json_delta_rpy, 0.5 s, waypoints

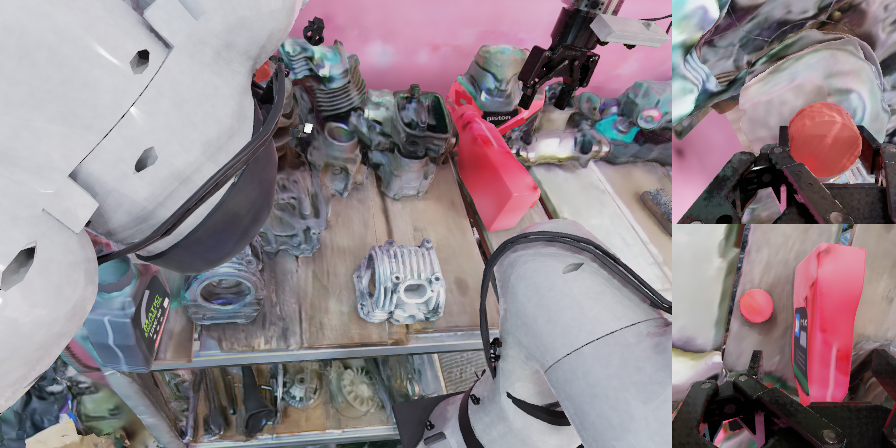R 481 -564 199, -25 15 -96, -16 97 19, 87. L 580 -61 235, 0 0 -100, -89 46 0, 56. Camera -107 -6 698, 59 -21 -78, -21 -97 10

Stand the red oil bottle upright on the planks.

{"right": {"position": {"x": 47.5, "y": 58.3, "z": -33.1}, "rotation": {"roll": -10.3, "pitch": -0.1, "yaw": -4.8}, "grip": 1.00}, "left": {"position": {"x": -0.1, "y": -0.1, "z": 0.0}, "rotation": {"roll": 0.0, "pitch": 0.0, "yaw": 0.1}, "grip": 0.18}}
